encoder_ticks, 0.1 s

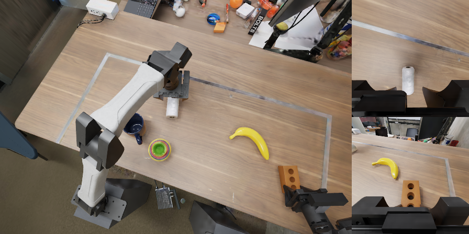R joints -52 90 38 -9 -54 -57, 273 -407 23, 81 28 -52, 34 -94 1, 44. L joints -17 129 121 -67 -4 -30, 442 110 96, 27 0 -96, 24 -97 7, 74. Camera 160 2 770, 30 10 -95, 32 -95 0
1461,3072,2476,1944,1436,1400,44,1860,3511,3429,1281,2000,1703,74

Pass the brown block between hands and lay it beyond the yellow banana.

1459,3073,2471,1948,1449,1390,39,1860,3511,3429,1281,2000,1703,74
